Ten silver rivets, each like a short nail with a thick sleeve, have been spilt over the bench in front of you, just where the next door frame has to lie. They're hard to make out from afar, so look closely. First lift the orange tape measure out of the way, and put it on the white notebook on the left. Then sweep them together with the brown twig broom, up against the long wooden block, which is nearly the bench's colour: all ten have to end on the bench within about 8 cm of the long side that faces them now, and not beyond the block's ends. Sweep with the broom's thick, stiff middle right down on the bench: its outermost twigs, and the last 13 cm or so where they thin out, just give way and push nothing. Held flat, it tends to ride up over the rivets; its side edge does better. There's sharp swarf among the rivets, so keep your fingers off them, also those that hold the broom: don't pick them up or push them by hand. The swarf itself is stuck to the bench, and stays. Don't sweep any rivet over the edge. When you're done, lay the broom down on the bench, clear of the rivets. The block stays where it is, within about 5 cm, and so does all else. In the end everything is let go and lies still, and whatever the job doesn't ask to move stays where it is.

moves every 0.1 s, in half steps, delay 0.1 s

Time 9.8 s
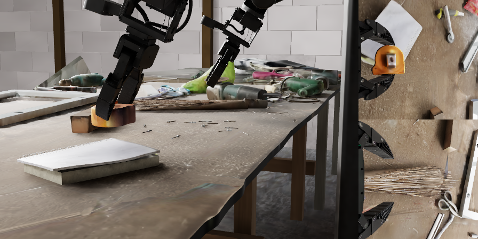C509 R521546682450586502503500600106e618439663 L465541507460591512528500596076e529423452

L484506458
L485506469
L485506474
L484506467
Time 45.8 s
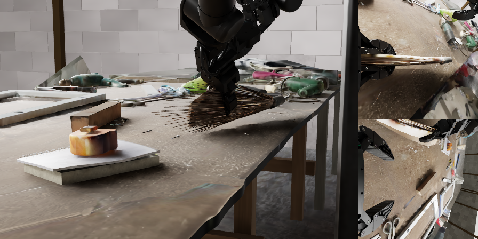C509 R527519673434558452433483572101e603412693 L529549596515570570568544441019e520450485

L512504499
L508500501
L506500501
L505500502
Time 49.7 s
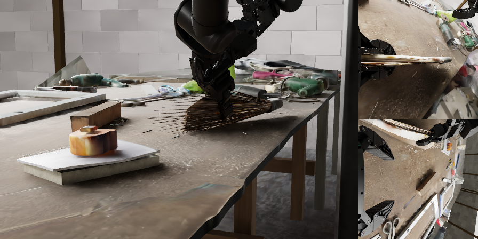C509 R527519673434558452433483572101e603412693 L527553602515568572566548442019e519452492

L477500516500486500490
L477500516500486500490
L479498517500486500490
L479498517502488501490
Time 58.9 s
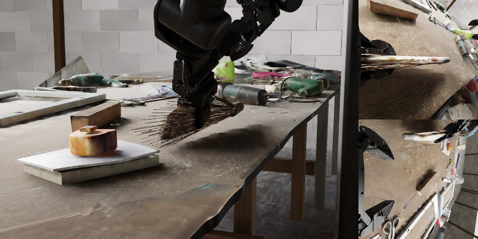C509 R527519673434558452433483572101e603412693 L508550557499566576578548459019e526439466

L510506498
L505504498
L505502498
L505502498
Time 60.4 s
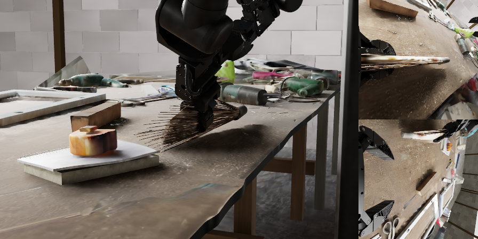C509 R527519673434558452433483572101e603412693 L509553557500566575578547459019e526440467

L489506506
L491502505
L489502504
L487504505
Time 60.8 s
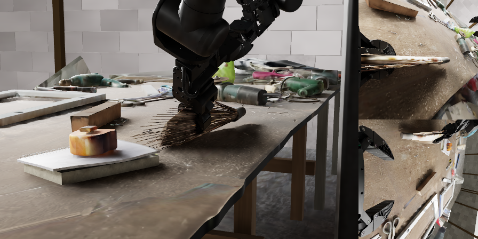C509 R527519673434558452433483572101e603412693 L508553558501566576577548458019e525441468

L489504504
L488504503
L500500500
L500500500
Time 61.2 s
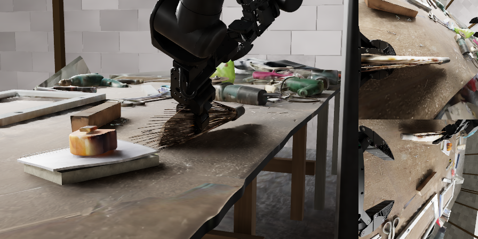C509 R527519673434558452433483572101e603412693 L507554559501565576577548458019e525442469

hold
hold
hold
L495500502500502500490
L489500506500504500490
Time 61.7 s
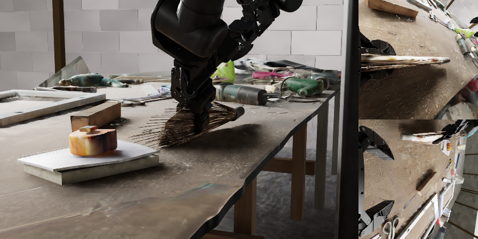C509 R527519673434558452433483572101e603412693 L507554559501566576577548458019e524442469

L477500512500506500490
L467500516500506500490
L462500516502504501490
L462500516502504501490
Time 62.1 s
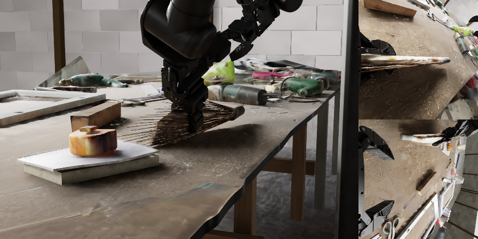C509 R527519673434558452433483572101e603412693 L504554561504565576576547455019e522443472

L466500518
L464500517
L467498516
L467498516499500502490
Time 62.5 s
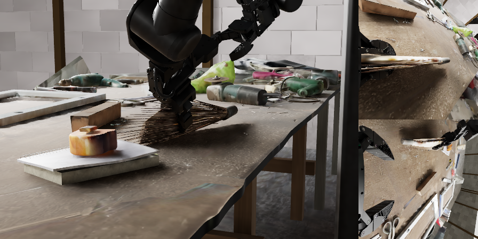C509 R527519673434558452433483572101e603412693 L498554564506565576575547454019e519444477

L466498518
L468498518
L468498517
L468498517
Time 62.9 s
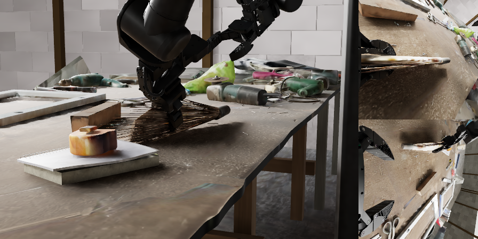C509 R527519673434558452433483572101e603412693 L493554568506565575575548453019e517445480

L468498517
L468498517
L468498517500496500490
L468498517
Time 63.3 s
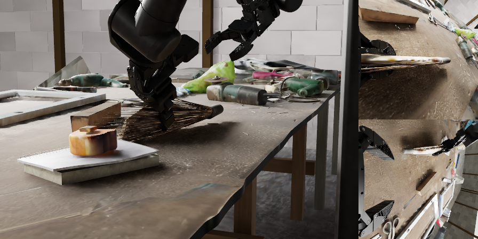C509 R527519673434558452433483572101e603412693 L488554571505565575575547454019e515446484

L471498516500496500490
L471498516
L471498516500494500490
L471498516502494501490
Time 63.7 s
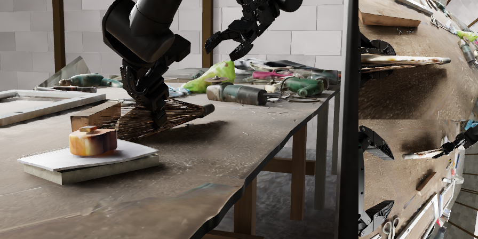C509 R527519673434558452433483572101e603412693 L483554574504566575576547455019e513447488

L472498514502494501490
L471498516500494500490
L470498513500494500490
L472498514500492500490
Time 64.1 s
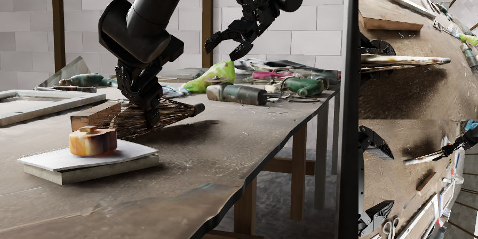C509 R527519673434558452433483572101e603412693 L479554577501565576578547458019e513448491

L472498514500492500490
L474496515500492500490
L474496515500492500490
L473498512501492503490
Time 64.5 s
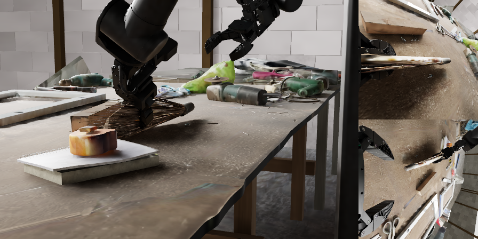C509 R527519673434558452433483572101e603412693 L474554579497566575580547462019e512449493

L474498515502492501490
L473498512500492500490
L473496512500492500490
L471496511500492500490
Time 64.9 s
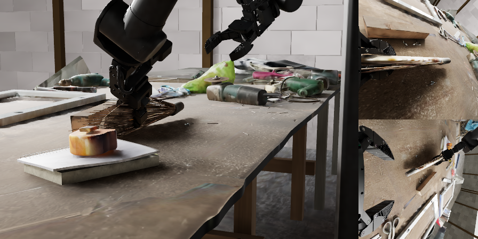C509 R527519673434558452433483572101e603412693 L470554581493565575581547466019e512449495

L473498512500492500490
L473498512502492501490
L482498507502494501490
L483496503500494500490e505506502
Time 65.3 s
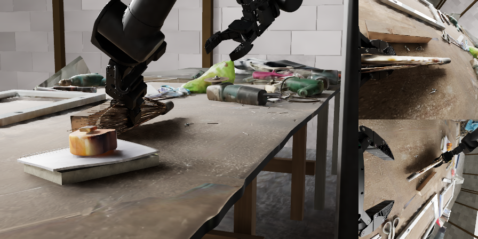C509 R527519673434558452433483572101e603412693 L466554583490565575583547470019e511450498

L482496505
L483496508502494501490
L488498508
L487498505500496500490
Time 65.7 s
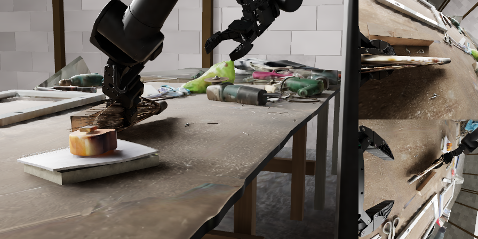C509 R527519673434558452433483572101e603412693 L463554584487565575584547473019e512450499

L486498507500496500490
L487496505
L492498503
L493498501
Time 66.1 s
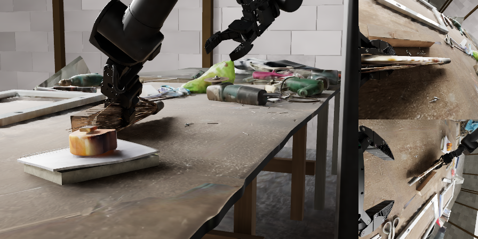C509 R527519673434558452433483572101e603412693 L462554585486566574584547474019e512451500

L495496502
L496496500
L496498500
hold
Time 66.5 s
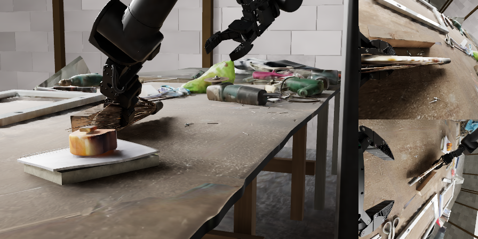C509 R527519673434558452433483572101e603412693 L461554585486566574584547474019e512451500

hold
hold
hold
L509486500
L518472495
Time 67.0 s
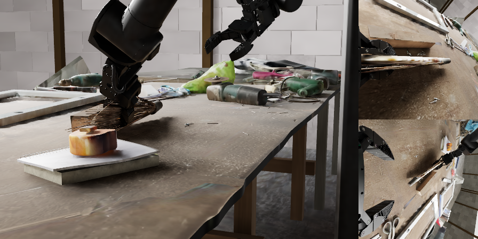C509 R527519673434558452433483572101e603412693 L461553585485566574584548475019e512450499

L543474502
L560484513
L573492522
L573498522
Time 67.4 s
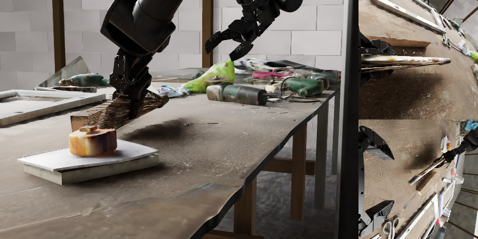C509 R527519673434558452433483572101e603412693 L468549586485565574584548475019e515449489

L574502520501504498490
L576502521
L572502519501504498490
L574502520
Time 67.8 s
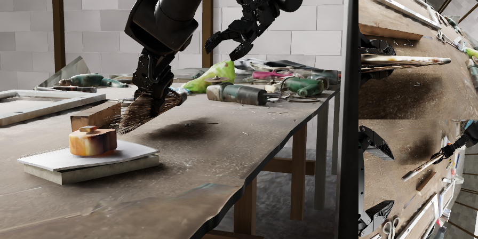C509 R527519673434558452433483572101e603412693 L481549590486565575584548474019e520450486

L574502520498504499490
L577502519
L576500521501504498490
L574502520
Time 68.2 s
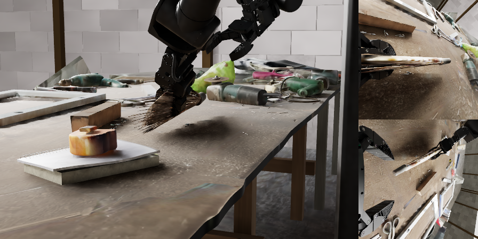C509 R527519673434558452433483572101e603412693 L495549594487565575584547473019e524452484

L572502519500504500490e536514498
L572500521e535514500
L548500515
L537500510
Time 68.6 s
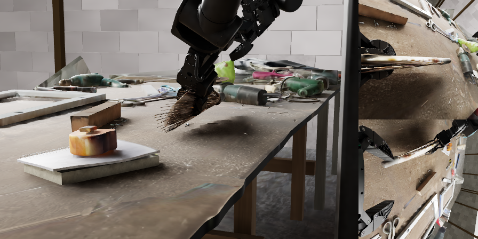C509 R527519673434558452433483572101e603412693 L507549597489565575583547471019e530454484

L535502509501502498490
L541502512
L533502510
L524500506
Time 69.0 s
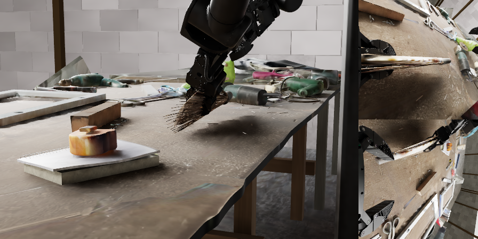C509 R527519673434558452433483572101e603412693 L513549599489565575584547471019e532454484

L521506503
L515508500
L516512498
L516512498
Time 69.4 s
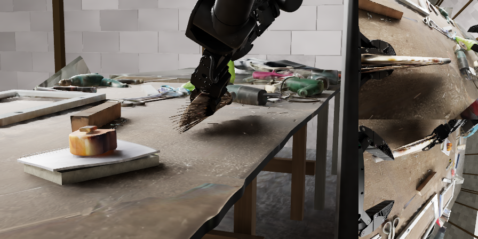C509 R527519673434558452433483572101e603412693 L515550599489565575584547471019e533455485

L516512498
L514512498
L512508499
L509504500
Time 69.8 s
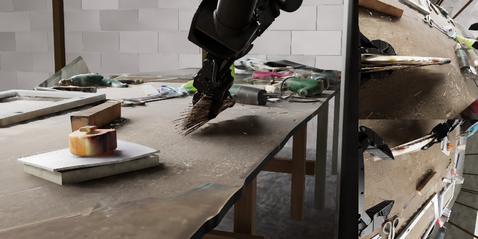C509 R527519673434558452433483572101e603412693 L517552599489565575584547471019e533456485

L506502501
L506502501
L506502501
L504500500
hold
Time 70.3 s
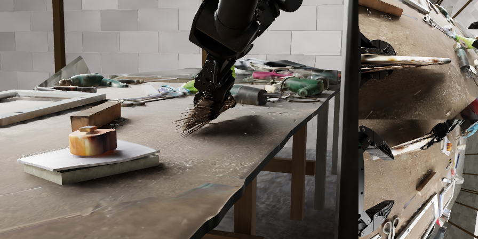C509 R527519673434558452433483572101e603412693 L517552599490565575584547471019e534456486

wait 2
L500504500499502502490
L499508502
L494508504
L487506505
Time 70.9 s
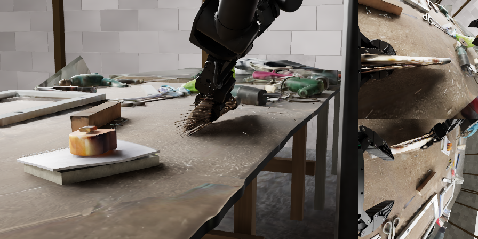C509 R527519673434558452433483572101e603412693 L518553599490565575583547470019e534456486

L489504504
L488504501
L488504503
L488502503
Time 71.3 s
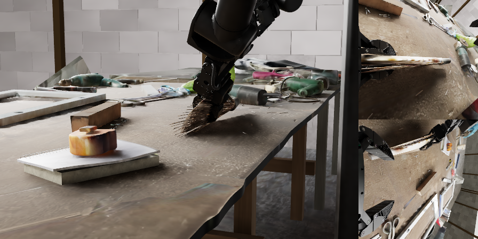C509 R527519673434558452433483572101e603412693 L516554600490565575583547470019e533456487

L487502505
L485504504
L486504502
L485506500
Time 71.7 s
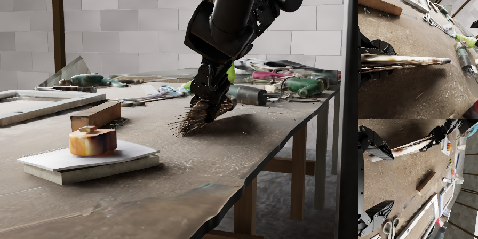C509 R527519673434558452433483572101e603412693 L515554601490565575583547470019e532457489

L484506502
L485506500
L484510497
L500500500500500500490
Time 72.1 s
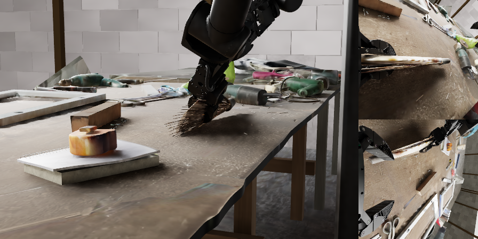C509 R527519673434558452433483572101e603412693 L514554602491564576583548470019e532457490

L500500500
hold
hold
hold
